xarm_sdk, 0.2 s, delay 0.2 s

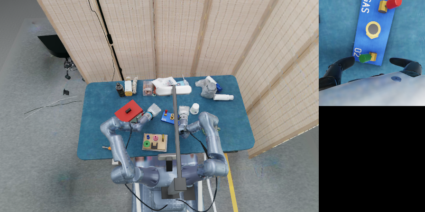R 461 -118 92, 4 25 -97, 99 -14 0, 64, tips -5 85 132, -15 137 148, -20 78 90, -37 79 82, -54 81 72. L 467 77 94, -6 -2 -100, 75 -66 -3, 66, tips 3 84 136, 18 138 152, 19 79 82, 36 83 73, 54 83 67. Camera -119 46 1397, 46 -1 -89, -4 -100 -2
right.set_servo_cartesian([461.1, -118.1, 92.2, -180.0, -14.6, 81.8])
right.set_gripper_position(516)
right.move_thumb(-4.6, 85.0, 131.9)
right.move_index(-15.0, 136.5, 148.5)
right.move_middle(-19.5, 77.9, 90.4)
right.move_ring(-37.4, 79.4, 82.4)
right.move_little(-54.5, 81.2, 72.2)
left.set_servo_cartesian([466.6, 76.7, 93.9, -178.2, 3.0, 48.4])
left.set_gripper_position(538)
left.move_thumb(2.9, 84.2, 136.1)
left.move_index(18.3, 137.6, 152.5)
left.move_middle(18.8, 79.0, 82.3)
left.move_ring(35.8, 83.1, 73.3)
left.move_little(54.3, 83.3, 67.1)

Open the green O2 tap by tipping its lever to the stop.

right.set_servo_cartesian([461.3, -118.0, 92.2, -180.0, -14.6, 81.8])
right.set_gripper_position(589)
right.move_thumb(-4.5, 85.4, 131.4)
right.move_index(-15.0, 136.0, 148.4)
left.set_servo_cartesian([460.3, 88.7, 92.3, -178.2, 1.7, 46.5])
left.set_gripper_position(536)
left.move_thumb(2.7, 84.7, 135.5)
left.move_index(18.4, 137.3, 152.5)
